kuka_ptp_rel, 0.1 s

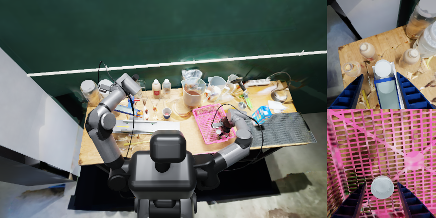R joints -56 -76 69 -58 71 -67 -17, 377 -461 23, -2 17 -98, 99 13 0, 55. L joints 33 167 43 -77 113 94 -16, 438 348 390, 7 63 -77, 98 -18 -6, 59. Camera -181 -18 1344, 51 1 -86, -1 -100 -2

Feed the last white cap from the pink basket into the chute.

R: GRIP(52.6)
L: GRIP(59.7)
